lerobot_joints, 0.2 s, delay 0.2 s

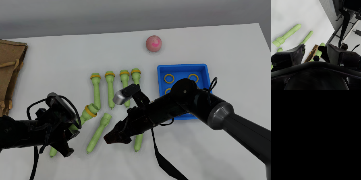R joints 25 116 -74 67 58 -48, 274 61 199, -18 78 -60, -54 43 73, 53. L joints -10 91 -51 -28 43 63, 299 183 171, 21 -37 -90, 81 58 -5, 22. Camera 166 18 747, 38 -4 -92, -8 -100 0
{"right_j1.pos": 24.9, "right_j2.pos": 115.8, "right_j3.pos": -74.1, "right_j4.pos": 66.7, "right_j5.pos": 57.9, "right_j6.pos": -47.7, "right_grip.pos": 53, "left_j1.pos": -9.9, "left_j2.pos": 90.9, "left_j3.pos": -51.0, "left_j4.pos": -27.6, "left_j5.pos": 43.2, "left_j6.pos": 63.3, "left_grip.pos": 22}

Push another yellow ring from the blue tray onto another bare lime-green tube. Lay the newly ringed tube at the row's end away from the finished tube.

{"right_j1.pos": 21.4, "right_j2.pos": 119.9, "right_j3.pos": -81.1, "right_j4.pos": 50.1, "right_j5.pos": 59.7, "right_j6.pos": -45.6, "right_grip.pos": 52, "left_j1.pos": -11.4, "left_j2.pos": 107.0, "left_j3.pos": -67.6, "left_j4.pos": -15.8, "left_j5.pos": 45.4, "left_j6.pos": 33.1, "left_grip.pos": 0}
